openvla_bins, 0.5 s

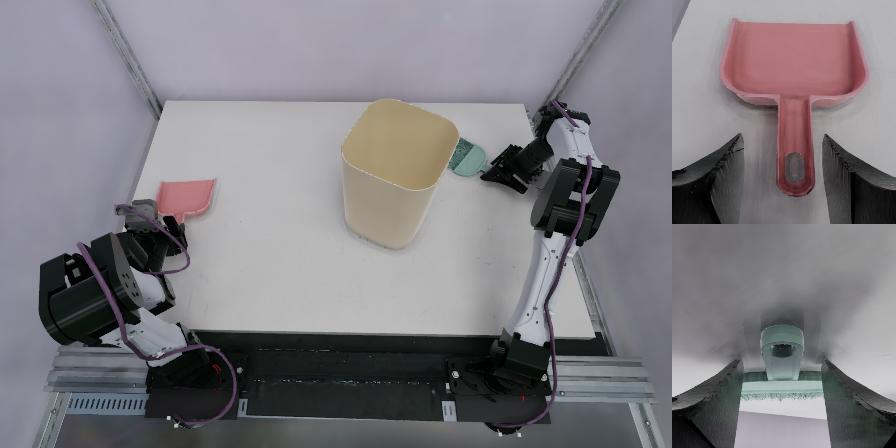R 423 -143 1027, -20 36 91, -64 66 -40, 55. L -396 4 904, -7 -72 69, 100 -8 3, 56. Camera 835, -1 -50 -87

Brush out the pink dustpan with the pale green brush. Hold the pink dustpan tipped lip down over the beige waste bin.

129 128 128 128 128 128 142 128 128 128 128 128 128 144
